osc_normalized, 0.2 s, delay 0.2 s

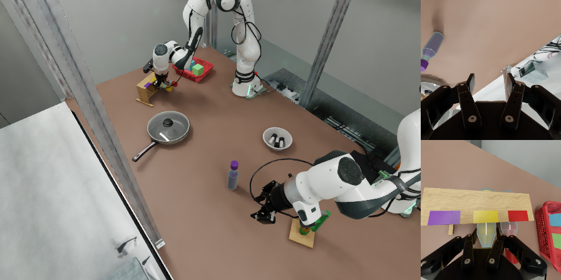R 472 -819 96, -5 -39 -92, -91 -35 20, 51. L 676 244 319, 30 -41 -86, 81 59 1, 59. Camera 1019 443 1100, -39 -52 -76, -80 61 0

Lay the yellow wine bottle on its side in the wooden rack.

[0.000, -0.002, -0.005, 0.002, -0.006, 0.005, 0.77, 0.000, 0.000, 0.000, 0.000, 0.000, 0.000, -0.30]
